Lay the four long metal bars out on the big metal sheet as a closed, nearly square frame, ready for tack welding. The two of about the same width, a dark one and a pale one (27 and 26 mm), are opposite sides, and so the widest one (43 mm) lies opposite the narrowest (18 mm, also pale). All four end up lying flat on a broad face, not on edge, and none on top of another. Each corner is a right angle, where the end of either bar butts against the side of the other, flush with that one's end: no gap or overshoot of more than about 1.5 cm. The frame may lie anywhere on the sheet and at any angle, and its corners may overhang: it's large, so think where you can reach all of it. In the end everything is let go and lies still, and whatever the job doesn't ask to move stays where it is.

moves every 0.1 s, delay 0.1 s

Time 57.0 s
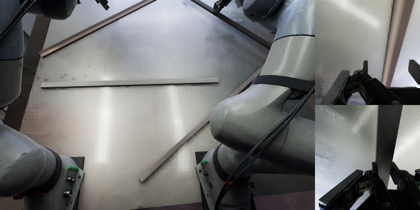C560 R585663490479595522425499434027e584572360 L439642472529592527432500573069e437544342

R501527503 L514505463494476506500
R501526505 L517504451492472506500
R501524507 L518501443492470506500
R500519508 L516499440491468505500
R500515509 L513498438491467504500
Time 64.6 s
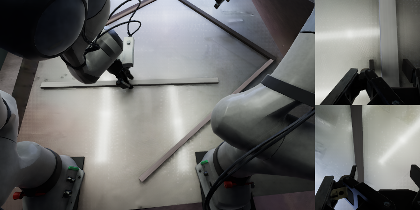C560 R582642473478595522426499433088e585542346 L476673377540592502504500400051e456523304

R501497495 L501496499
R500496497 L501497498
R500497498 L500498498
L499499497
L498500497
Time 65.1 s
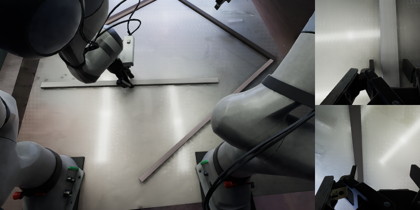C560 R582641472479595523425499433088e585541345 L477672377541591502504501400051e455523304

R500502502 L498501497
R500502502 L498501497
R501501502 L498501498
R501501502
R500501502
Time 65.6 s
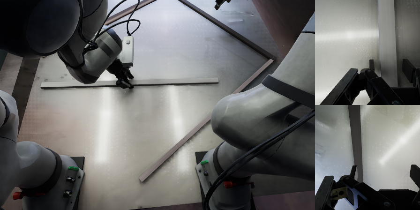C560 R582641471479595523425499433088e585540344 L477672376541591502505500400051e455522303

R500501502
R500501502
R500501502 L500499501500500500460
R500501502 L500499501500500500460
R500501502 L500500501500500500460
R500501502 L499500501500500500464
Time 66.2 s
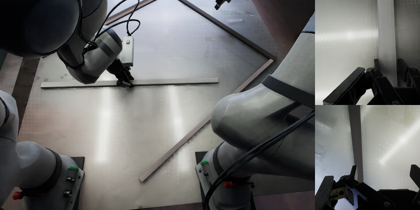C560 R582641471479595523425499434088e585540344 L477672376541591502505500400032e455522303

R500501502 L499500501500500500472
R500501502 L499500501500500500472
R500501502 L499492501500500500472
R500501502 L499484501
R500501502 L495468498500502500490
R500500502 L493451496500503499490
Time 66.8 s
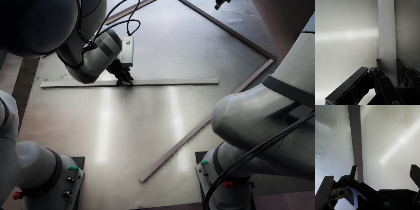C560 R582642472479595523425499434088e585540345 L475671376539592501502500400028e450520303

R500500502 L476450483500511497490
L461455469500519495490
L448468455499525493490
L442478449498528493490
L441484450499530492490
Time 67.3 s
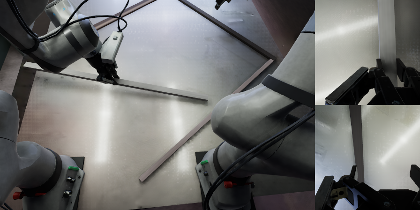C560 R583642472479595523425499434088e585541345 L458662368533594491479498402028e430512299

L442486454500531491490
L442486458500531491490
L440486460500531492490
L444489465500528494490
L449492469500525496490
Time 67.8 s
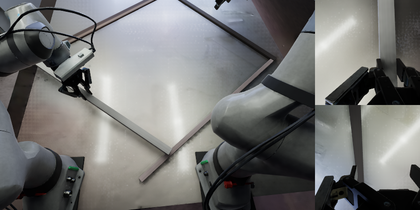C560 R582642472478595523425499434088e585541345 L432661349530592476440498420028e403510290

L465499479499517497490
L479506487499511498490
L490505495498505499490
L494503499498502501490
L495501503498500502490
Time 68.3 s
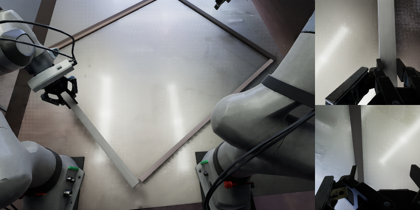C560 R582642472478595523425499434088e585541345 L421662341529591472425503434028e396511284

L495500505498500503490
L495500505498499503490
L494500505498499503490
L494500505498499503490
L494500505498499502490
L495500505498499502490
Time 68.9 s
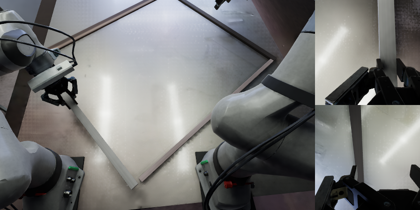C560 R582642472478595523425499434088e585541345 L421662341528591471425502434028e396511285

L498499503
hold
L502498498
L503498498
L503499498
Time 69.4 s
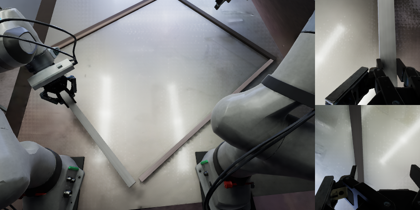C560 R582642472479595523425499434088e585541345 L419662342526592470425500434028e399511287

L503499499
L502499500
L502499500
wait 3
L502508499
L502517499501500500490
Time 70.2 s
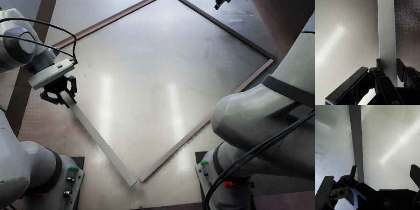C560 R582642472479595523425499434088e585541345 L420662342527591469426500433028e399511288

L500524498
L493530498502503503490
L486530498502504506490
L481528499502505508490
L477522501502505509490
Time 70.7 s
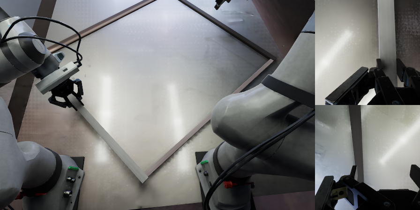C560 R582642472479595523425499434088e585541345 L426667342534589470428504430028e409510295

L477516502501505507490
L480512502501504506490
L483509502501504504490
L484508502502504504490
L500500500500500500490
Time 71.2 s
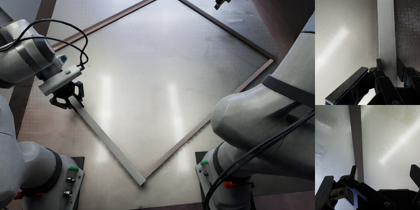C560 R582642472479595523425499434088e585541345 L425671342531590469427501431028e422512301

L500500500
hold
L498500500
L497501500
L497501500
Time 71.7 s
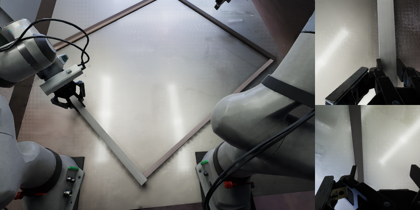C560 R582642472479595523425499434088e585541345 L426670342531590469427502432028e422512301

L497497499
L496494499
L495491499
L495489500
L493490500502501499490
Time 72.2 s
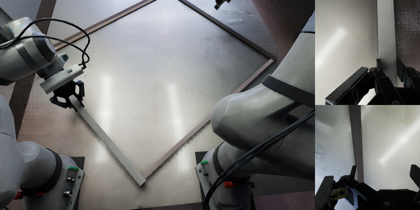C560 R582642472478595523425499434088e585541345 L425669342529590467427498432028e420511300

L492493498503501498490
L490496497503501498490
L488499496503501499490
L487501496
L488502496502502501490
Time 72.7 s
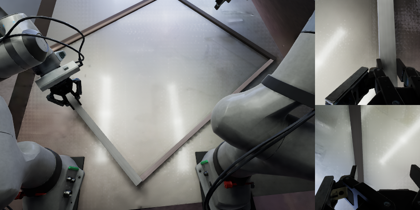C560 R582642472479595523425499434088e585541345 L423667343529590467426499433028e411510297

L489503497
L490503497
L491503497
L491503497
L491503497
L491503497
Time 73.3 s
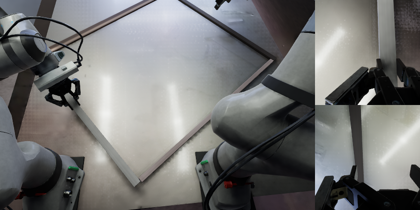C560 R582642472479595523425499434088e585541345 L422667342528590467425499433028e411510297

L492503498
L495502499
hold
hold
L502499501
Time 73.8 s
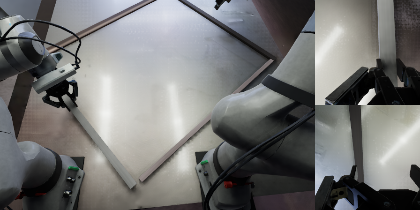C560 R582642472479595523425499434088e585541345 L419668341526591468425498434028e410510296

L502499501
hold
hold
hold
hold
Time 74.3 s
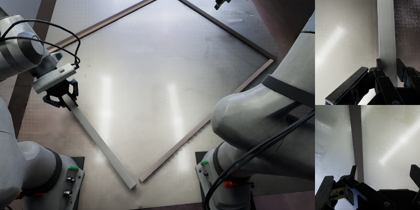C560 R582642472479595523425499434088e585541345 L419667342527591468425500434028e409510296

hold
L499502500
L498503500
L498505500
L499506500
L498508500
L496509500499500503490
L495511500498500505490
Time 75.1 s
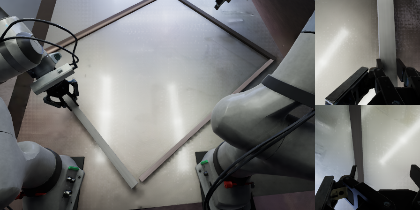C560 R582642472479595523425499434088e585541345 L420668342531590470425504434028e410510296

L494511500498501505490
L495511500498501506490
L495510501498502506490
L495509502498501506490
L495509504498501505490
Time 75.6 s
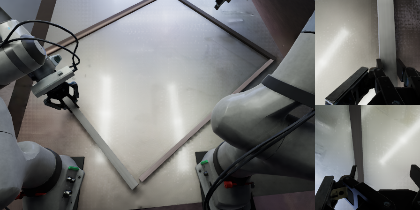C560 R582642472479595523425499434088e585541345 L420670341531590470425504434028e415511299

L495508505499501505490
L494508505499501505490
L494507505498501505490
L495507505498500504490
L496506506499500504490
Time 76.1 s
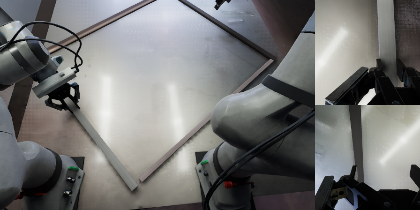C560 R582642472479595523425499434088e585541345 L421671341530590470425503434028e419511301

L497505506498500504490
L497505506498500503490
L498505506498499503490
L498505505498499503490
L498505504498499503490
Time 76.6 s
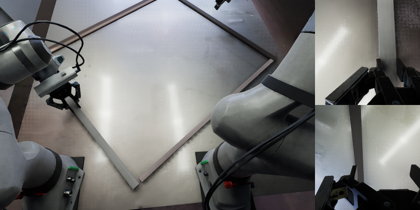C560 R582642472479595523425499434088e585541345 L421671342530591470425503434028e421512302

L497504503498500503490
L497504503498500503490
L497504503498500503490
L497504503498500503490
L496504502498500503490
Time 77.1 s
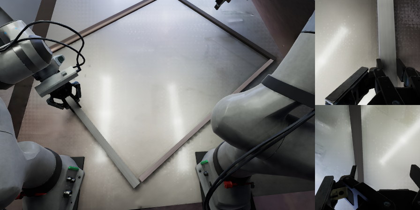C560 R582642472479595523425499434088e585541345 L421671343530591470425503433028e422512302

L496504500498500503490
L495503499
L496502499
L498501499
hold
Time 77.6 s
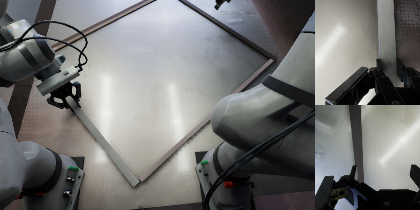C560 R582642472479595523425499434088e585541345 L420672343527591468425499433028e427513304

Le502500500
Le502500500
L502500500
L502501499
L502502499
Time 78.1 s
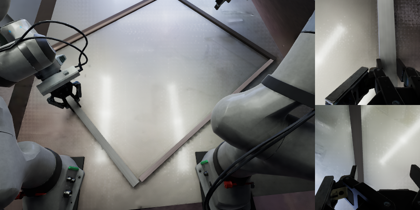C560 R582642472479595523425499434088e585541345 L421672343527591469425500434028e427513304

L501502499
L501502498500500500538
L500502498499500500538
L500502498499500500538
L500502498499500500531
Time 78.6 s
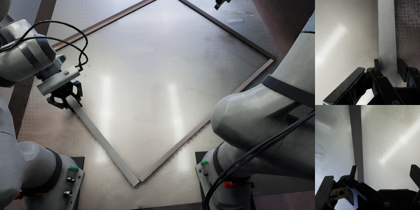C560 R582642472479595523425499434088e585541345 L421672343528591469425501433042e428513304

L499502498499501501518
L499502498499501501505
L499502499
L500501499
hold
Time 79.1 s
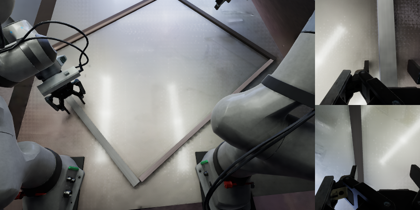C560 R582642472479595523425499434088e585541345 L421673343527591469425500434066e429514305

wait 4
L500497500
L500494500
L500490500
L501486500
L505481500
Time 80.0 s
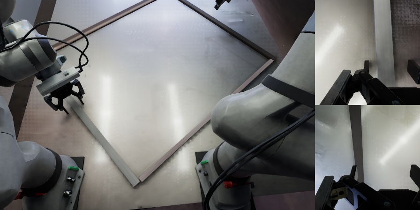C560 R582642472479595523425499434088e585541345 L419672343525591467424498435066e428514304

L510477500501497497500
L515469500502496495500
L521462500503495492500
L523447507505495490512
L521434516505495491512
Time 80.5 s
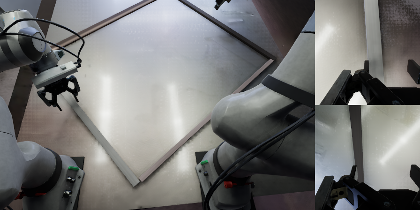C560 R582642472479595523425499434088e585541345 L417664342520591463423492437066e408511294

L516428527505496494522
L511426536505496497511
L506437535504497500510
L503449530503498502500
L500469517501499503500
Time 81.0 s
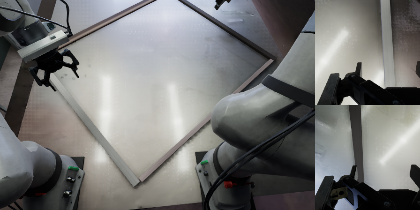C560 R582642472479595523425499434088e585541345 L422641352529590467425501434088e390512277

L499483508
L500492502
L500496500
L500496500
L500496500
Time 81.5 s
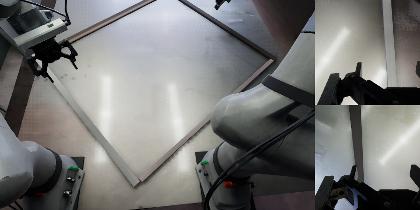C560 R582642472479595523425499434088e585541345 L422636355528590467424500435088e390512276

L500496500
L501496500
L502496500
L502497500
L502498499
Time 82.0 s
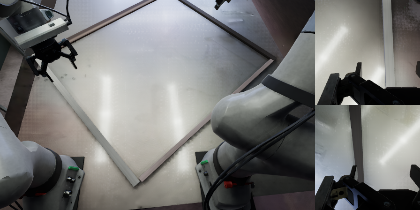C560 R582642472479595523425499434088e585541345 L422636355527591468425498434088e389513275

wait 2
L501502499
L500503499
L500503499
L500503499
L499503499
L499502500
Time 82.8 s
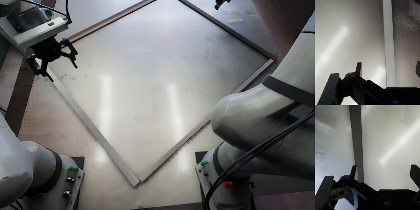C560 R582642472479595523425499434088e585541345 L422635355527591468425499434088e388513275

L499502501
L499501501
L499501501
hold
hold
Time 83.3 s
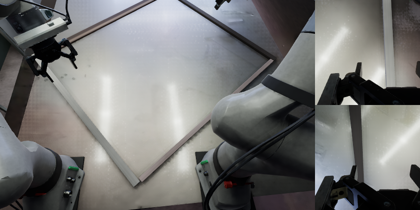C560 R582642472479595523425499434088e585541345 L422635355527591468425499434088e388513275

hold
hold
hold
hold
hold
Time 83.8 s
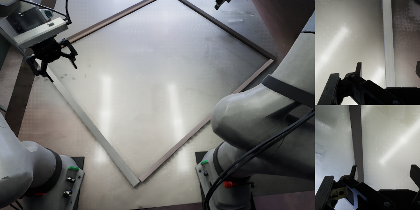C560 R582642472479595523425499434088e585541345 L422635355527591468425499434088e388513275

hold
hold
hold
hold
hold
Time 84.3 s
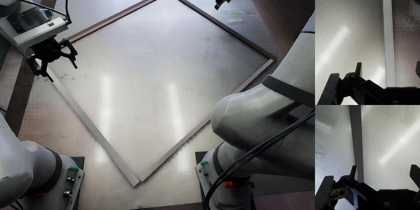C560 R582642472479595523425499434088e585541345 L422635355527591468425499434088e388513275

done
